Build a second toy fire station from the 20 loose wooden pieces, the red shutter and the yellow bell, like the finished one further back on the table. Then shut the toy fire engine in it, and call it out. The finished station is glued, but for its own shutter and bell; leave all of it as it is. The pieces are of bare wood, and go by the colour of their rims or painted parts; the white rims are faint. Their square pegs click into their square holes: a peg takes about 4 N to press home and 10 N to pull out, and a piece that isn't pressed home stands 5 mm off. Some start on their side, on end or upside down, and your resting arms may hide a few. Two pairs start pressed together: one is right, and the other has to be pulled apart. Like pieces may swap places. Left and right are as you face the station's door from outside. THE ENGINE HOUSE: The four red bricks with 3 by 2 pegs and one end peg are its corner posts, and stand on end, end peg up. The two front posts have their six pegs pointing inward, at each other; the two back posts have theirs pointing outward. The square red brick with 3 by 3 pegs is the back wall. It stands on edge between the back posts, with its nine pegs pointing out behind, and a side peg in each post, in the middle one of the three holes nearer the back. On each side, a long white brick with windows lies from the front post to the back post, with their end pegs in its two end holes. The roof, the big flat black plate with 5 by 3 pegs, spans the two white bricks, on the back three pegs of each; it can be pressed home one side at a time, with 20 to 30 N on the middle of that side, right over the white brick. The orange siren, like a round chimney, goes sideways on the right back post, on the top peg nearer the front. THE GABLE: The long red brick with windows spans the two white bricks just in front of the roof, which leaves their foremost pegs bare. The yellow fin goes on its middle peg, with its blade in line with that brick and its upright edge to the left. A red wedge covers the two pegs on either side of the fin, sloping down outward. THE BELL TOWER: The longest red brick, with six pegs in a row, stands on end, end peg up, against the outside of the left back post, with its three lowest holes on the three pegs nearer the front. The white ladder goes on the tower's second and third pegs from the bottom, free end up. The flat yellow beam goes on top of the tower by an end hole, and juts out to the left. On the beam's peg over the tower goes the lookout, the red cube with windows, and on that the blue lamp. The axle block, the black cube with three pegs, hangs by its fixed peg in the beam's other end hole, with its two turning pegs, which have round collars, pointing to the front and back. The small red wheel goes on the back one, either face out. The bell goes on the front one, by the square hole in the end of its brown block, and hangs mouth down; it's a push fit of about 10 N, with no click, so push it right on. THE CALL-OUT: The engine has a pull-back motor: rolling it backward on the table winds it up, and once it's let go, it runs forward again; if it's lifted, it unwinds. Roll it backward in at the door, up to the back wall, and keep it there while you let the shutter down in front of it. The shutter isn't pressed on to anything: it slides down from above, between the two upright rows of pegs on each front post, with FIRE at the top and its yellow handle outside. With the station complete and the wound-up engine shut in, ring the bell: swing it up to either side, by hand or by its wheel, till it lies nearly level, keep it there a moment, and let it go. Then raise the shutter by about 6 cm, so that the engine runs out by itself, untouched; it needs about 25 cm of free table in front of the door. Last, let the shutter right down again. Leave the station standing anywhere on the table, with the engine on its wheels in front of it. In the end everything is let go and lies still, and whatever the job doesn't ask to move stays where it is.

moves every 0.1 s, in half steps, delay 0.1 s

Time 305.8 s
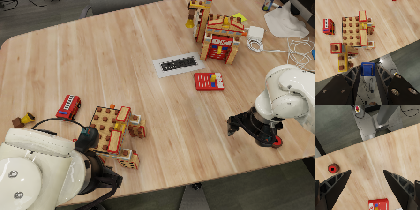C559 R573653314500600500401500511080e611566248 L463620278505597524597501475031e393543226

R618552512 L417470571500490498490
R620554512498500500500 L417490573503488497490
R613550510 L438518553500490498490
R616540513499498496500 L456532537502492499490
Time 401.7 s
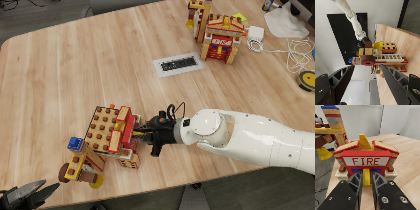C559 R480652313415550515517500599014e596587268 L426641275583498556500600503067e379580192

R500494502
R500494502
R500494502
R500496502
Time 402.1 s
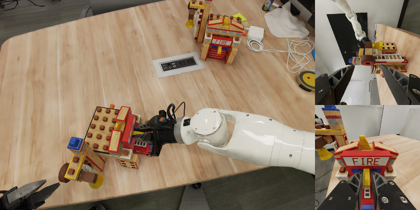C559 R480652313415550515517500599014e596587268 L426641275583498556500600503067e379580192

hold
hold
hold
hold
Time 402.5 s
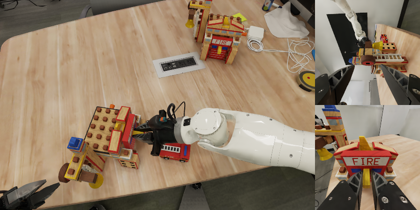C559 R480652313414550515517500599014e596587268 L426641275583498556500600503067e379580192

hold
hold
hold
R500514500
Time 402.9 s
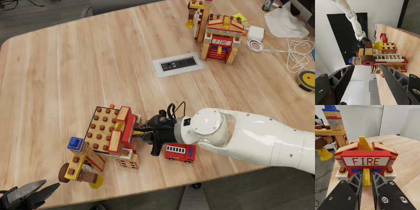C559 R480652313414550515517500599014e596587268 L426641275583498556500600503067e379580192

R500530500
R500552498
R503568497
R503562497
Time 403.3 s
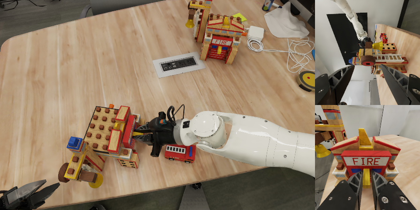C559 R479657314414548515517499599014e595589268 L426641275583498556500600503067e379580192

R503552497
R503536497
R503530495
R503522497
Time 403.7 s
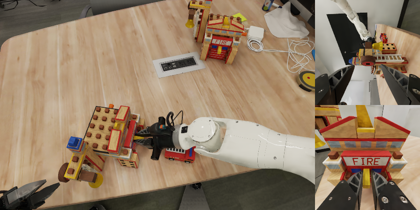C559 R479665314414548515517500599014e592592270 L426641275583498556500600503067e379580192

R503518497
R503512495499500498516
R503510495499500498516
R503508495499500498513
